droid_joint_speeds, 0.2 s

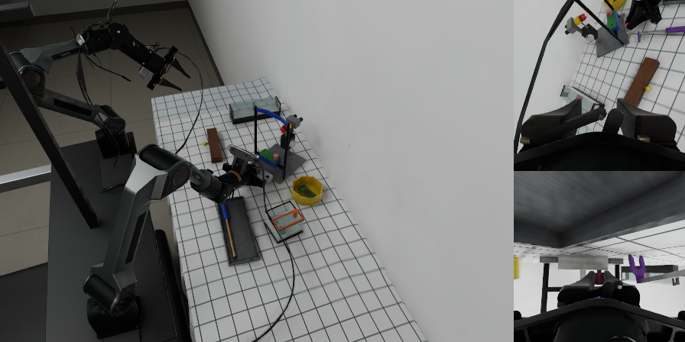R joints 40 126 -62 -2 -36 -1, 416 58 37, 68 60 -42, -67 75 -1, 13. L joints 21 48 -42 -39 55 -71, 245 288 246, 72 -21 -67, -69 -37 -62, 40. Camera 199 -694 836, 20 67 -72, 96 -28 0

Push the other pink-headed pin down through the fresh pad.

[0.01, -0.20, -0.01, 0.00, 0.20, 0.01, 1.00, 0.00, 0.00, 0.00, 0.00, 0.00, 0.00, 0.59]
